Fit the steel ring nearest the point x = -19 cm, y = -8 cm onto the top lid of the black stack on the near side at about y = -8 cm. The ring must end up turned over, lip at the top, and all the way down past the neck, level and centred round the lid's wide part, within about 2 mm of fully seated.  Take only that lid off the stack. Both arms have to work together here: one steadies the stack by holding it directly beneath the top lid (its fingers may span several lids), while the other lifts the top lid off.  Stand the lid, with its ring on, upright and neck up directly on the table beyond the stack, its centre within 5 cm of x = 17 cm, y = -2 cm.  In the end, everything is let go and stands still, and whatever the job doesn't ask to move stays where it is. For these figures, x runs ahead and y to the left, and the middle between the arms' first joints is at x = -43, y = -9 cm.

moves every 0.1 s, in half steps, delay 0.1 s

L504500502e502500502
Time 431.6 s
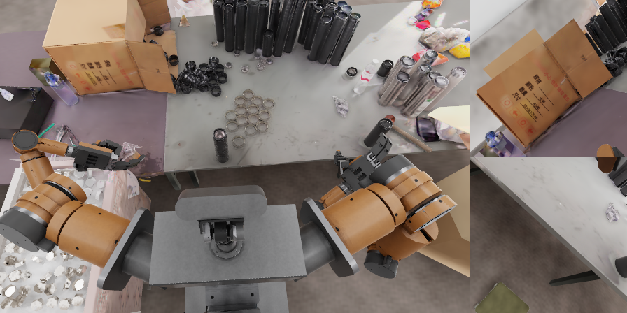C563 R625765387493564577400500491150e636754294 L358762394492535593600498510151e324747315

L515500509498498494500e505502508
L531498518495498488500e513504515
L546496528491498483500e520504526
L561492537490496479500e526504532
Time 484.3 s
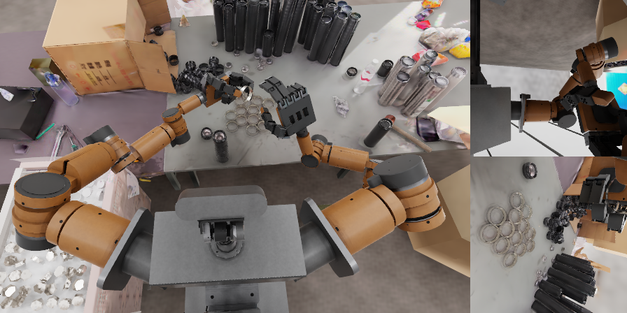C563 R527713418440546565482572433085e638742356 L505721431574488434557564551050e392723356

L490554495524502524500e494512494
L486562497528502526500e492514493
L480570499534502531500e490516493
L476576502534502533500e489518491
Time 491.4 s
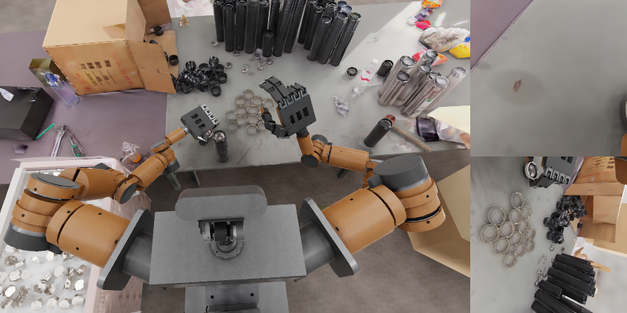C563 R527713418440546565482572433085e638742356 L456809439483598508519495598050e389746335

L504502500
L504502502
L500500502
L498500504
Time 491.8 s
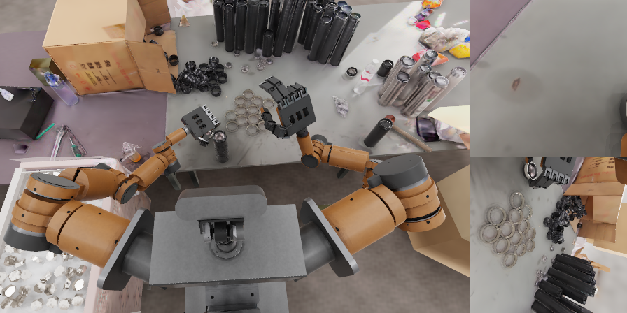C563 R527713418440546565482572433085e638742356 L456809439483598508519495598050e389746335

L496500502
L496500498
L498502496
L502502496
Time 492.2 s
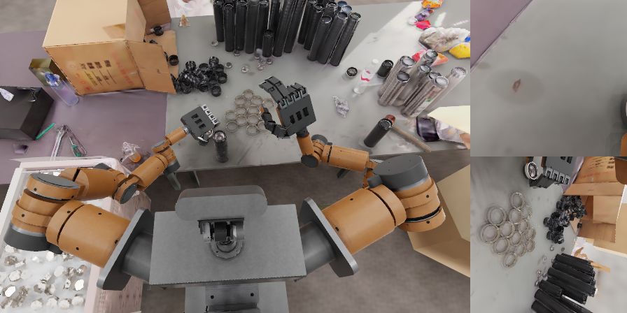C563 R527713418440546565482572433085e638742356 L455809440483598508519495598050e389746335

L504504500
L506504502
L502502502
L498502504
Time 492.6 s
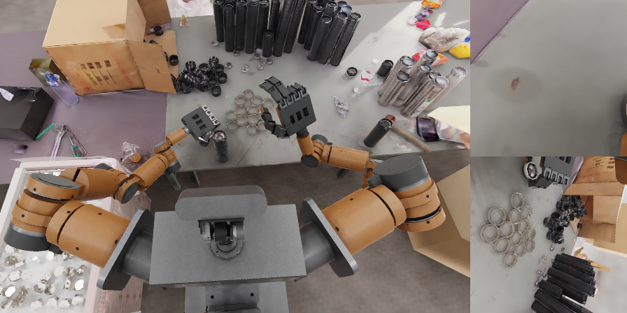C563 R527713418440546565482572433085e638742356 L456810439483598508519495598050e390745335

L498504502
L498504498
L500504496
L504504496
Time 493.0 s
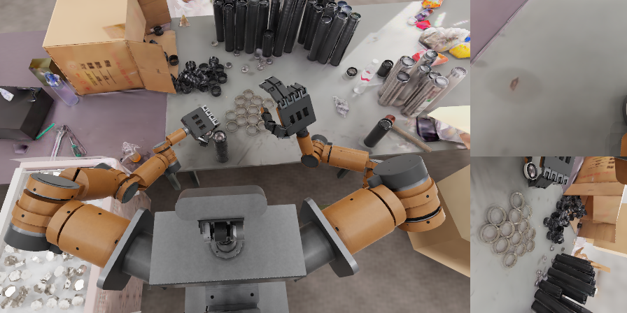C563 R527713418440546565482572433085e638742356 L456811440483598508519495598050e390745335

L504502498
hold
L502502502
L504502502
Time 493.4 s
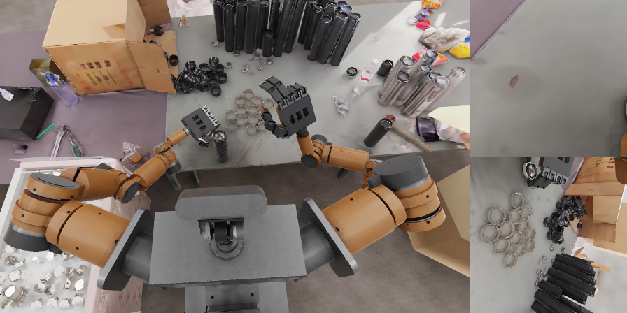C563 R527713418440546565482572433085e638742356 L456812439483598508519495598050e391745335

L502502502
L498502502
hold
L500502500
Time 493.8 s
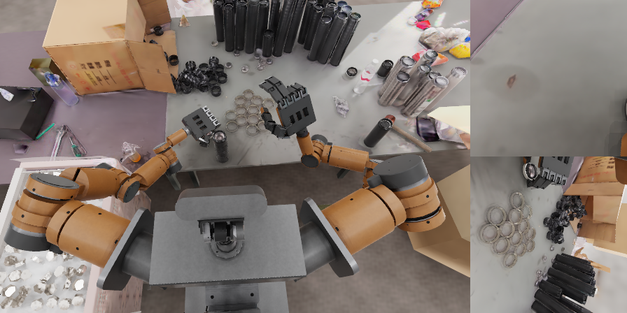C563 R527713418440546565482572433085e638742356 L456812439483598508519495598050e392745336

L498504498
hold
L500502498
L502504498
L502504498e496496506
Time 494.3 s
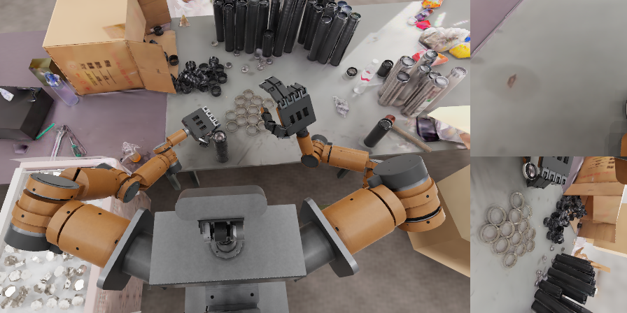C563 R527713418440546565482572433085e638742356 L456813439483598508519495598050e392745336

L502502500e495494508
L502502502
hold
hold
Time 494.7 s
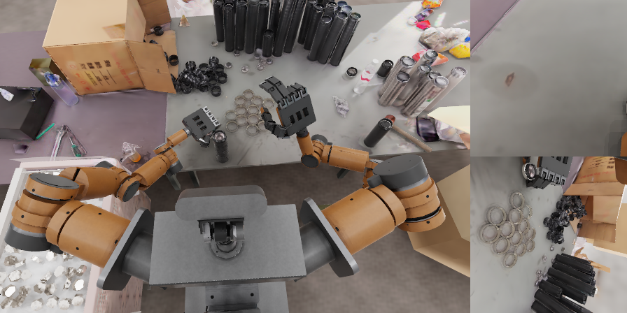C563 R527713418440546565482572433085e638742356 L457813439483598508519495598050e392744336

hold
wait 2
L500502500498500500511
L498500500498500500511
L498500498500500500513
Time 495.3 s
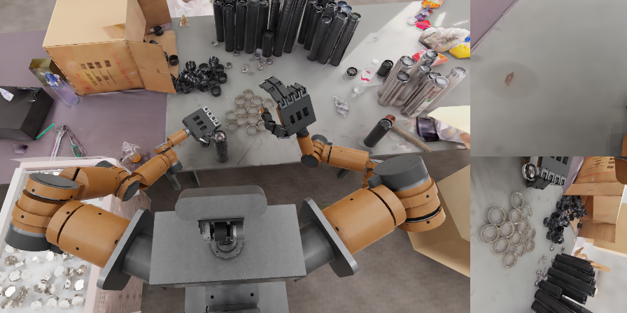C563 R527713418440546565482572433085e638742356 L457813439484598508519496598057e392744337

L498502498502500500509
L498500498500500500510
L496500498498500500507
L496500498500500500507
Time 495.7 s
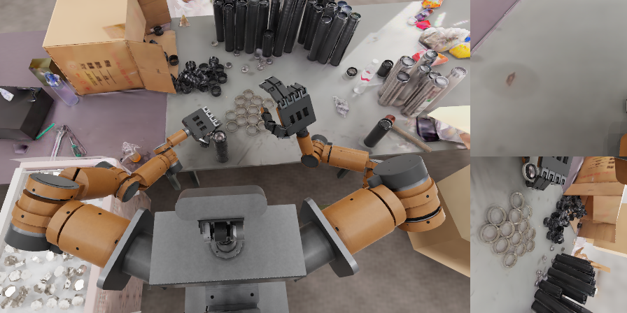C563 R527713418440546565482572433085e638742356 L457813439484598508519495598072e391744336

hold
L500490498
L500478500
L498464502
